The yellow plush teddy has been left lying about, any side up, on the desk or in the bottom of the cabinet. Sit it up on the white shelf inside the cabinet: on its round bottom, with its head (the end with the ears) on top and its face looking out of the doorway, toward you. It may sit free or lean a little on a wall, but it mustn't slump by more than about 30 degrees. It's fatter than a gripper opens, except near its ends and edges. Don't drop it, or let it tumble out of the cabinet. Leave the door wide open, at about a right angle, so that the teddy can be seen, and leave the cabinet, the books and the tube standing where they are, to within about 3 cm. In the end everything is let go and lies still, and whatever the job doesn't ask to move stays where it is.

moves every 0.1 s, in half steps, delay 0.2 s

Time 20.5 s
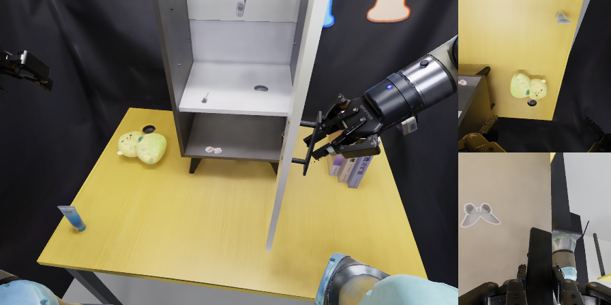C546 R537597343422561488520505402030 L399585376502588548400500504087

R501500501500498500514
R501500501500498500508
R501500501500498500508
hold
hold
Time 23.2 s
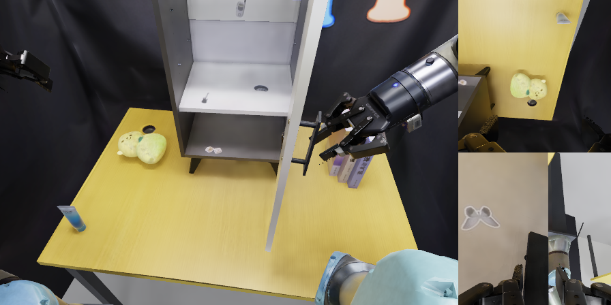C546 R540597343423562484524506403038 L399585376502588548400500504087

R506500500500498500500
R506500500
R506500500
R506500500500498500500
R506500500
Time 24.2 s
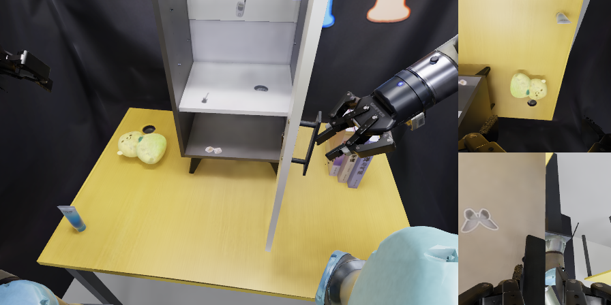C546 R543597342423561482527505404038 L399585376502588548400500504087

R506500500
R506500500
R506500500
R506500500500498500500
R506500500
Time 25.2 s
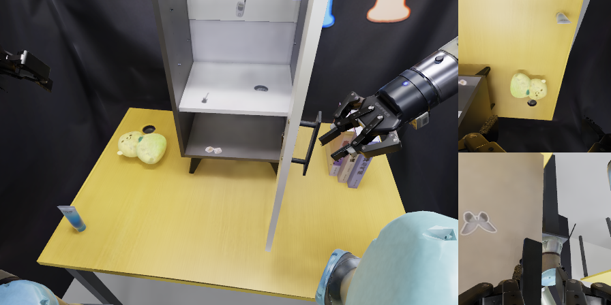C546 R545597342424561480529505405038 L399585376502588548400500504087

R507500501
R507500501
R506500500500498500500
R506500500
hold
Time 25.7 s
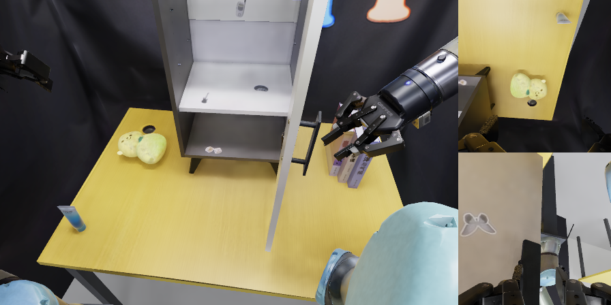C546 R546597342424561479531505405038 L399585376502588548400500504087

R501498501500498500526
R500498500500498500526
R500500500500500500524
R500500500500500500510
hold
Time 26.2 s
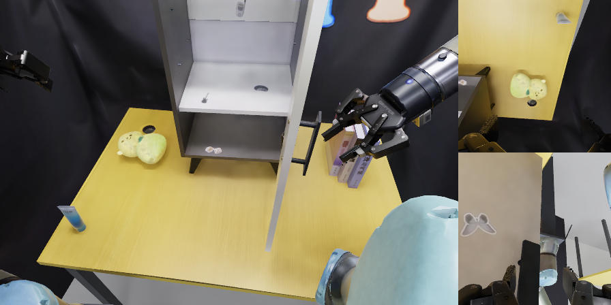C546 R547597342424561478532505406053 L399585376502588548400500504087

hold
hold
hold
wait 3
R501500499500500500511
R503498500500500500511
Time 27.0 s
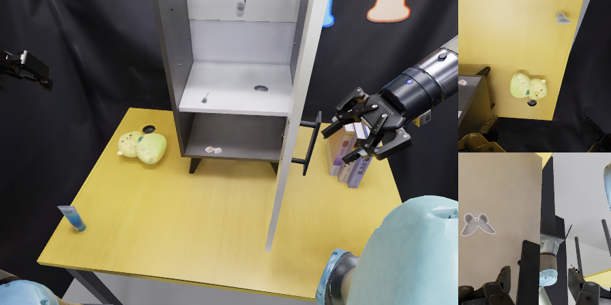C546 R547597342424561478532505406064 L399585376502588548400500504087

R504498501500500500510
R504496501
R504496501
R504496501
R506496503
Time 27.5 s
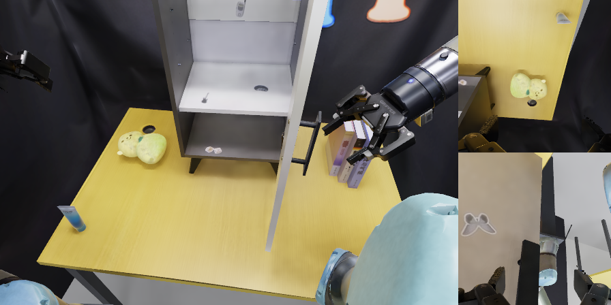C546 R547597343424561478532505406075 L399585376502588548400500504087

R506496503
R506496503
R504498501
R504498501
R504496501
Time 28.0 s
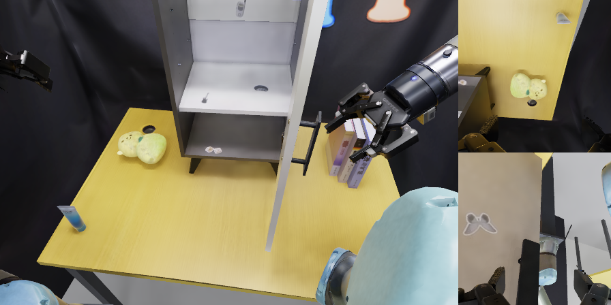C546 R548596343424561478532505406075 L399585376502588548400500504087

R504496501
R504496501
R506496503
R506496503
R506496503
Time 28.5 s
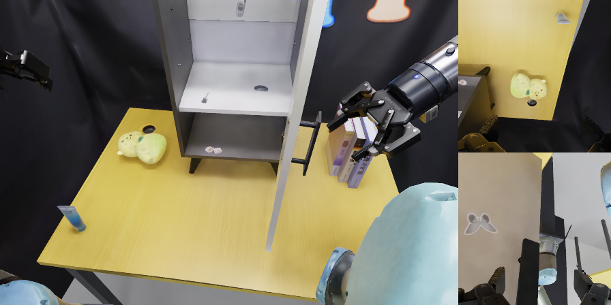C546 R549595343424561478532505406075 L399585376502588548400500504087

R504498501
R504496501500500500514
R506498500500500500514
R506496500500500500512
R506498503
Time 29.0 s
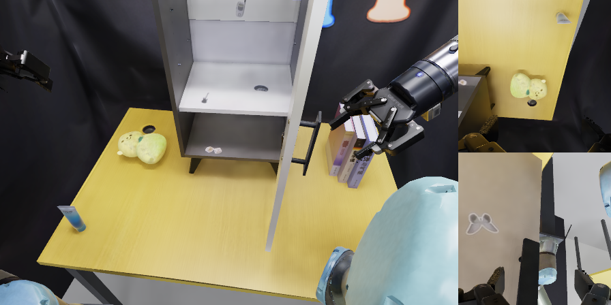C546 R550594343424561478532506406082 L399585376502588548400500504087

R506496503
R506496503
R504496501
R504496501
R504496501
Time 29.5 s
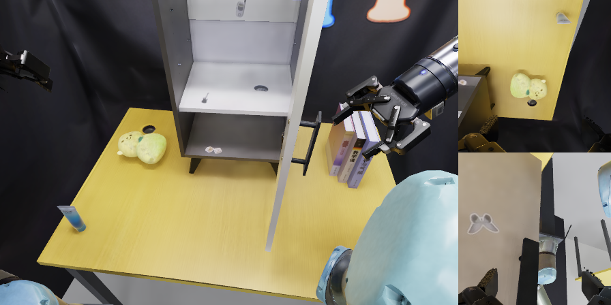C546 R551593344424561478533506406088 L399585376502588548400500504087

R504496501
R504498501
R506498503
R506496503
R506496503
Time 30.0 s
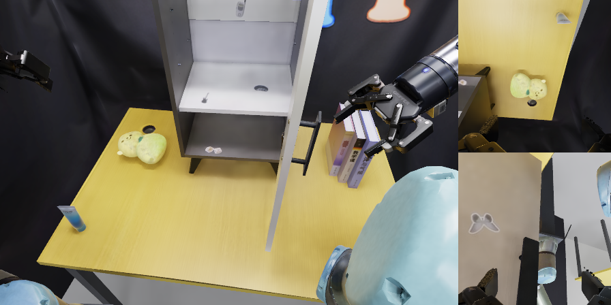C546 R552593344424561478533506406088 L399585376502588548400500504087

R504496501
R504498501
R504496501
R504496501
R506496503
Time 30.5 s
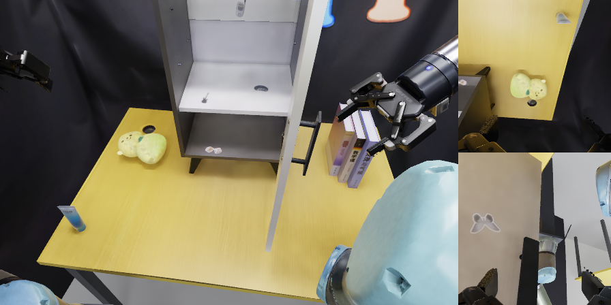C546 R553592344424561478533506406088 L399585376502588548400500504087

R506496503
R507496501
R506496500
R504498501
R504498501
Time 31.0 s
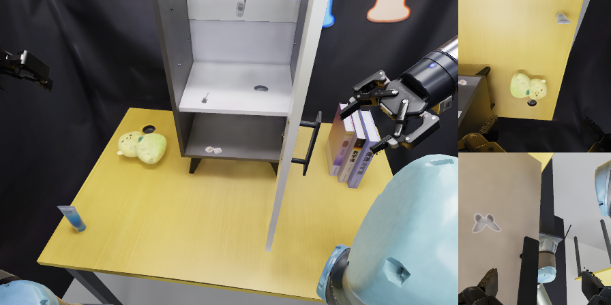C546 R554591344424561478533506406088 L399585376502588548400500504087

R504496501
R504496501
R506496503
R506498503
R506496503
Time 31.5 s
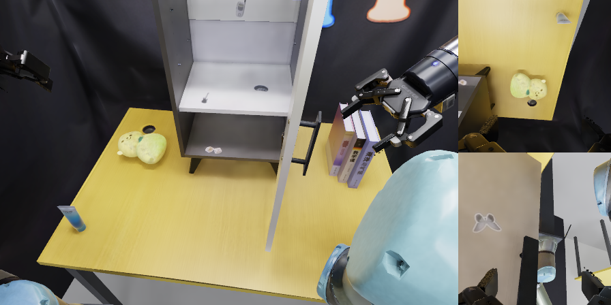C546 R555590345424561478533506406088 L399585376502588548400500504087

R504496501
R504496501
R504498501
R504498501
R504498501
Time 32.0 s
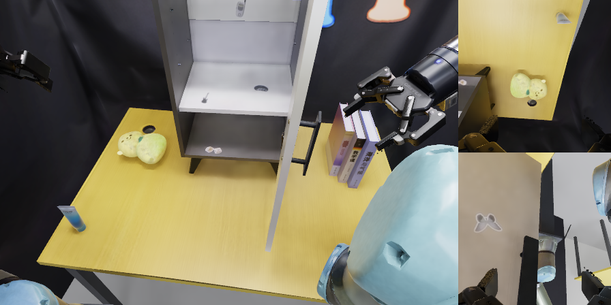C546 R556589345424561478533506406088 L399585376502588548400500504087

R504496501
R504496501
R504496501
R504498501
R504496501
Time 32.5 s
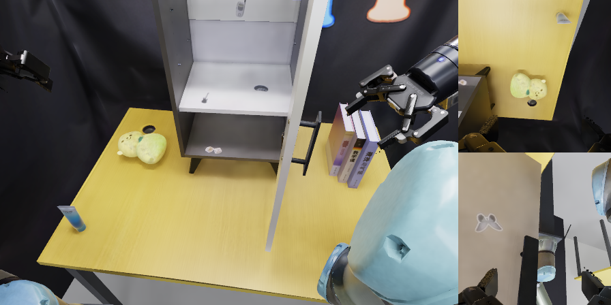C546 R557589345424561478533506406088 L399585376502588548400500504087

R506496503
R506496503
R506498503
R504496501
R504496501
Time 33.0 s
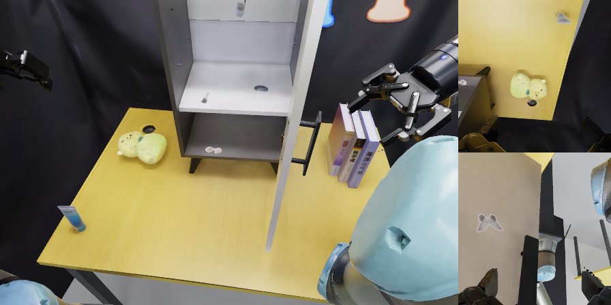C546 R558588346424561478533506406088 L399585376502588548400500504087

R506496500
R506498500
R504496501
R506496503
R506496503
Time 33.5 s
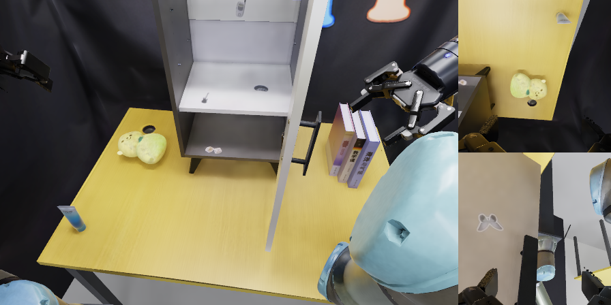C546 R559587346424561478532506406088 L399585376502588548400500504087

R506498503
R504498501
R504496501
R504496501
R504496501
